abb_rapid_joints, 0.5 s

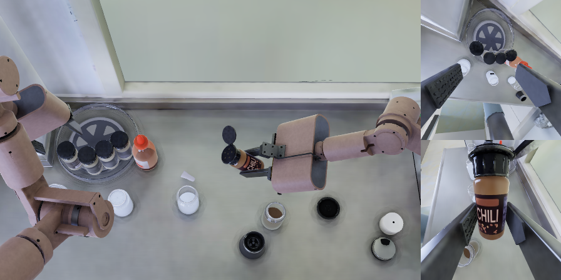R joints -24 60 14 -90 91 51 -32, 436 -70 185, 11 70 -71, 99 -14 1, 40. L joints -139 -111 83 -103 14 142 -22, 471 334 235, 12 -21 -97, 40 -88 24, 82. Camera 65 11 1230, 38 0 -93, 1 -100 0
T_ROB_R: MoveAbsJ [-23.8,59.8,14.4,-90.3,91.3,51.5,-31.8], vmax, fine, tool0;
T_ROB_R: g_MoveTo 40.3;
T_ROB_L: MoveAbsJ [-139.2,-111.0,82.7,-102.8,13.9,142.2,-22.5], vmax, fine, tool0;
T_ROB_L: g_MoveTo 82.0;

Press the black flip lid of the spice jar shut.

T_ROB_R: MoveAbsJ [-23.7,59.9,14.4,-90.1,91.5,51.6,-31.8], vmax, fine, tool0;
T_ROB_R: g_MoveTo 0.0;
T_ROB_L: MoveAbsJ [-139.5,-110.9,83.3,-101.4,12.5,140.8,-22.7], vmax, fine, tool0;
